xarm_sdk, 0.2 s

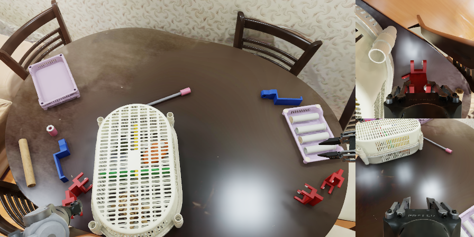R 281 -551 263, 42 54 -72, 79 -61 1, 37. L 404 230 102, 49 0 -87, -1 100 -1, 38. Camera 66 -25 1026, 50 -16 -85, -30 -95 0
right.set_servo_cartesian([280.5, -551.1, 263.5, 179.5, -43.6, 52.7])
right.set_gripper_position(307)
left.set_servo_cartesian([403.9, 230.0, 102.4, -179.6, 29.4, -179.4])
left.set_gripper_position(317)

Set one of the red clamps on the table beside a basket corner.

right.set_servo_cartesian([280.8, -551.2, 263.6, 179.4, -43.7, 52.8])
right.set_gripper_position(315)
left.set_servo_cartesian([399.5, 229.7, 96.1, -179.8, 29.4, -179.7])
left.set_gripper_position(0)
